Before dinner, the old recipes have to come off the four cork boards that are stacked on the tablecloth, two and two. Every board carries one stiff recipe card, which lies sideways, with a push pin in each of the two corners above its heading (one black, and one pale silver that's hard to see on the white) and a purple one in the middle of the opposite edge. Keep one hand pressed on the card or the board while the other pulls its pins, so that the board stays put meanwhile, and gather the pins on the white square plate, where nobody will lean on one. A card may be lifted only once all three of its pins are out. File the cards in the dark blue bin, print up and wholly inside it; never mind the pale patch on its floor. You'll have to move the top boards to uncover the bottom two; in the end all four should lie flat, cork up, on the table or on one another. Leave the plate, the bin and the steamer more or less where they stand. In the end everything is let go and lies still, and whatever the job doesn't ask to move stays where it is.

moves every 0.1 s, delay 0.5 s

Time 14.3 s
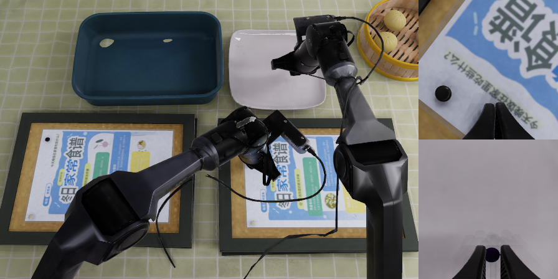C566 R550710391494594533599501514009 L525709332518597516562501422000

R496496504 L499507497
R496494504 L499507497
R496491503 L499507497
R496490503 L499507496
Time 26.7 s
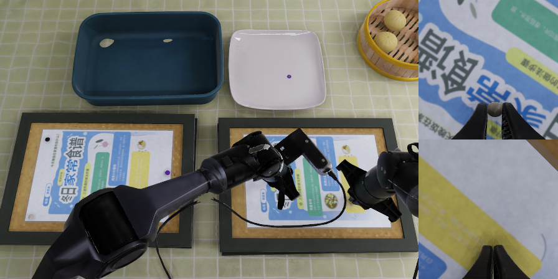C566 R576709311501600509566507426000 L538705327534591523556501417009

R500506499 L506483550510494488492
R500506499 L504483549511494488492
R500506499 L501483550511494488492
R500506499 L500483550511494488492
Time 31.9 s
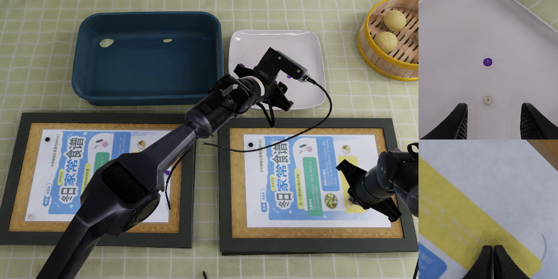C566 R576709311501600509566507426000 L536698373546571553573502432034

R500506499 L491512462487504510500
R500506499 L491513465488504510500
R500506499 L491512467488504509500
R500506499 L494510472490503507500
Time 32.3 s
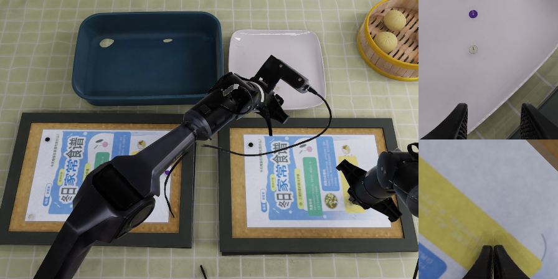C566 R576709311501600509566507426000 L531698361537584541572502431034

R500506499 L496509476491503506500
R500506499 L497507478493503505500
R500506499 L498507480493503504500
R500506499 L499506482494503503500
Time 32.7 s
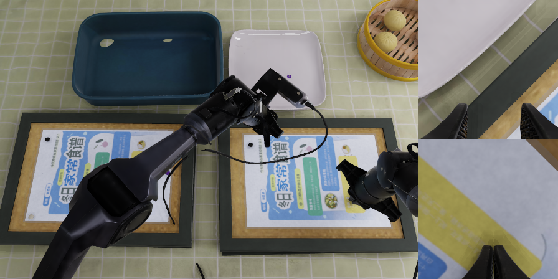C566 R576709311501600509566507426000 L526701352527592530570502429034

R500506499 L499505484495502503500
R500506499 L500505484495502503500
R500506499 L500505484495502503500
R500506499 L500505485495503503500
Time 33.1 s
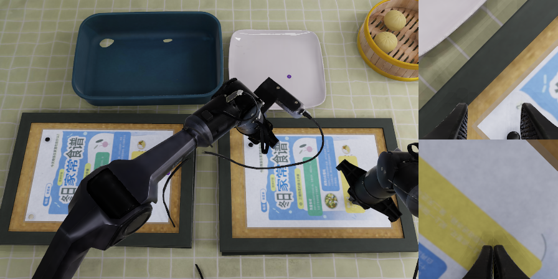C566 R576709311501600509566507426000 L523703347522595523569502428034

R500506499 L501504488496502502500
R500506499 L502503490497502501500
R500506499 L503503492497502500500
R500506499 L504502492498502500500
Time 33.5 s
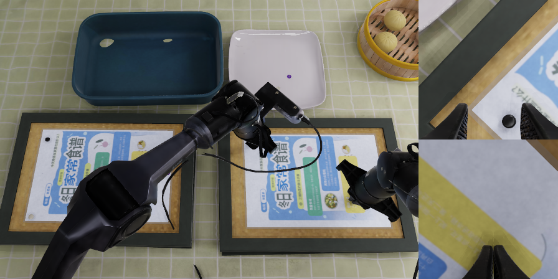C566 R576709311501600509566507426000 L522704344519596520569502427034

R500506499 L504502493
R500506499 L504502493
R500506499 L503502494
R500506499 L502502495
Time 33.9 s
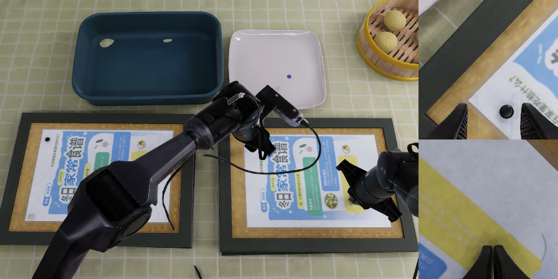C566 R576709311501600509566507426000 L521704343517597518568502427034

R500506499 L501501497
R500506499
R500506499
R500506499
R500506499
R500506499 L499503499
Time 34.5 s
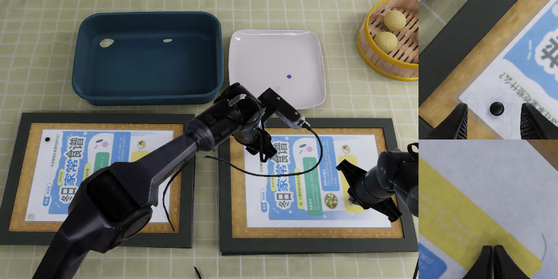C566 R576709311501600509566507426000 L522705341517597516567501426034

R500506499 L499506498
R500506499 L499509498
R500506499 L501510500
R500506499 L503506502
R500506499 L503505503
R500506499 L503505503
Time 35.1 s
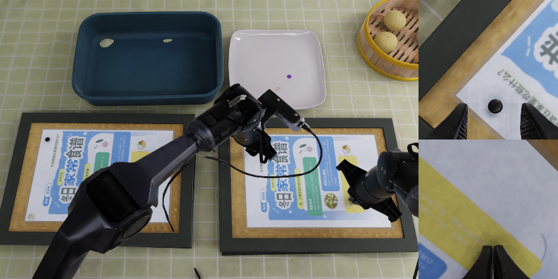C566 R576709311501600510566507426000 L521706340516597515567501426034

R500506499 L503506502
R500506499 L503509502
R500506499 L502512502
R500506499 L502511502500500500465
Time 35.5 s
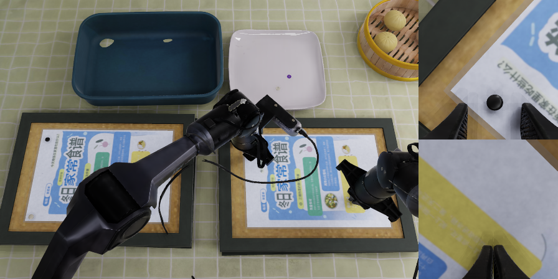C566 R576709311501600510566507426000 L521708340516598515567500426034

R500506499 L502511501500500500465
R500506499 L500511502500500501479
R500506499 L501511500500500501492
R500506499 L501511500500500501492
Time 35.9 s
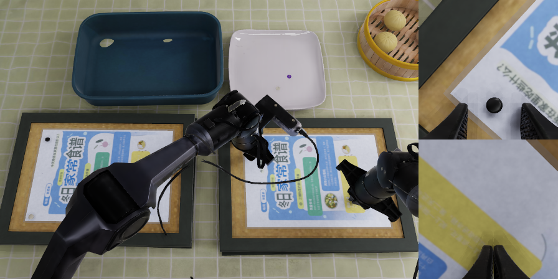C566 R576709311501600510566507426000 L521709340517597516567500426034

R500506498 L501511501500500501492
R500506499 L501510500
R500506499 L501509500
R500506499 L501508500
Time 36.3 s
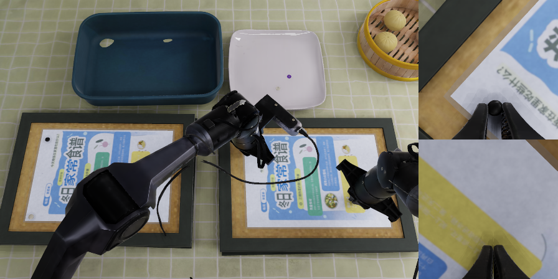C566 R576709311501600510566507425000 L522709340518597517567500426009

R500506499 L501508500
R500506499 L501509500
R500506499 L501508500
R500506499 L501508500
R500506499 L500508500
R500506498 L500500501
R500506498 L500492502
R500506499 L500485501
R500506499 L500479501
R500506499 L500475501
R500506499 L500472501
R500506498 L507477512505499495492
R500506499 L514483524509498491492
R500506499 L520486535513498487492
R500506499 L524488543516497485492
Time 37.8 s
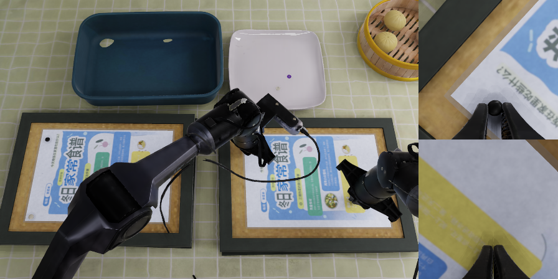C566 R576709311501600510566507425000 L522707340516597515567500426009

R500506498 L518488537513498488492
R500506498 L517486539514497487492
R500506499 L517485542515497486492
R500506499 L514485537513497488492
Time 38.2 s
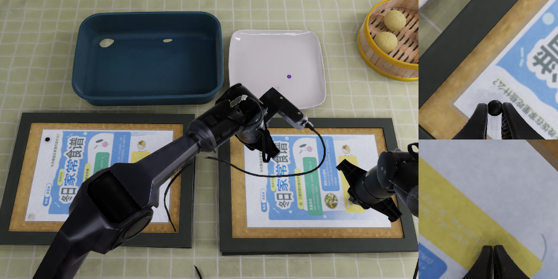C566 R576709311501600510566507425000 L526704344523595521567500426009

R500506499 L514485539514497487492
R500506499 L515485542516497486492
R500506498 L512485536513497488492
R500506498 L511486538514497487492
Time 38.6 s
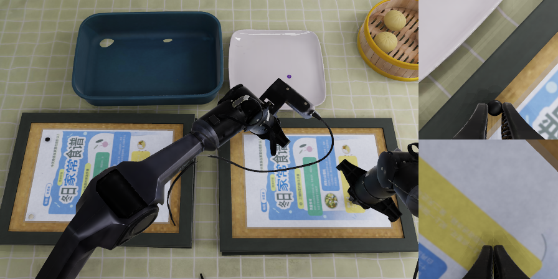C566 R576709311501600510566507425000 L534705353535588533568500427009

R500506499 L511486537514497487492
R500506499 L509485534514497488492
R500506498 L507488531512497490492
R500506498 L505488528511498491492
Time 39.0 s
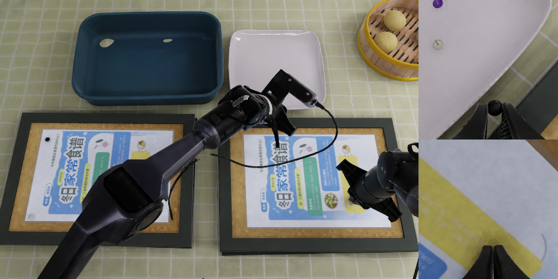C566 R576709311501600510566507425000 L540705363545578544569500428009

R500506499 L504488526510498491492
R500506499 L502488523509498492492
R500506499 L501486519507498494492
R500506498 L500486516506498496492
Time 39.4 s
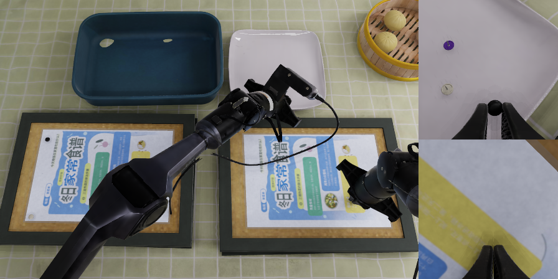C566 R576709311501600510566507425000 L544707371552568552571500429009

R500506498 L499487513504498497492
R500506499 L498489512504498497492
R500506499 L498491512503498497492
R500506498 L498491512503498497492
